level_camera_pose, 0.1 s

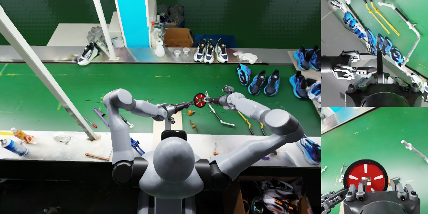R 307 1079 741, -42 75 51, 88 47 2, 54. L 239 1065 727, 88 18 45, -42 75 52, 12. Camera 1330, -1 84 54, 100 1 0
R577770435458575551588547502054 L560766432588518545458575552012

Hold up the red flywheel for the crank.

R578768434458575551588547502055 L560766432588518545458575552000
